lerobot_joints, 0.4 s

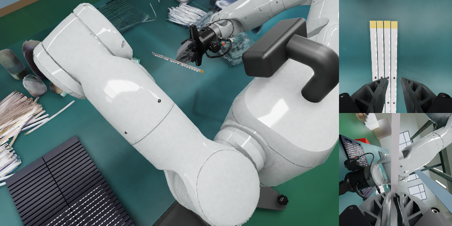R joints -150 23 118 -111 -17 -53 -37, 334 -69 289, 0 100 -1, 34 0 94, 9. L joints 146 84 -111 -112 -7 -11 -23, 327 102 38, 0 0 -100, 0 100 0, 18. Camera -9 310 798, 36 -36 -86, -71 -71 0
{"right_j1.pos": -149.8, "right_j2.pos": 23.3, "right_j3.pos": 117.6, "right_j4.pos": -111.0, "right_j5.pos": -17.1, "right_j6.pos": -52.8, "right_j7.pos": -36.7, "right_grip.pos": 11, "left_j1.pos": 146.0, "left_j2.pos": 83.7, "left_j3.pos": -111.5, "left_j4.pos": -111.7, "left_j5.pos": -6.5, "left_j6.pos": -10.9, "left_j7.pos": -23.5, "left_grip.pos": 23}

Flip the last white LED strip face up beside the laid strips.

{"right_j1.pos": -149.5, "right_j2.pos": 22.4, "right_j3.pos": 117.4, "right_j4.pos": -111.1, "right_j5.pos": -17.1, "right_j6.pos": -53.5, "right_j7.pos": -36.3, "right_grip.pos": 6, "left_j1.pos": 146.0, "left_j2.pos": 83.7, "left_j3.pos": -111.5, "left_j4.pos": -111.7, "left_j5.pos": -6.5, "left_j6.pos": -10.9, "left_j7.pos": -23.5, "left_grip.pos": 23}
